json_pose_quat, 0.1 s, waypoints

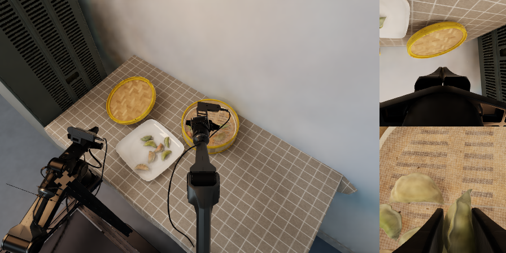R 491 31 75, 47 21 -86, 42 -91 1, 20. L 163 352 160, 88 31 -35, -30 95 7, 0. Camera -40 -284 1061, 42 31 -85, 59 -81 0
{"right": {"position": [0.491, 0.031, 0.075], "rotation": [0.052, -0.941, -0.209, -0.262], "gripper": 0.020}, "left": {"position": [0.163, 0.352, 0.160], "rotation": [0.558, -0.105, 0.815, 0.118], "gripper": 0.000}}

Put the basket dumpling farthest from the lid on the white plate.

{"right": {"position": [0.460, 0.059, 0.124], "rotation": [0.075, -0.929, -0.234, -0.278], "gripper": 0.015}, "left": {"position": [0.163, 0.353, 0.160], "rotation": [0.559, -0.099, 0.814, 0.121]}}
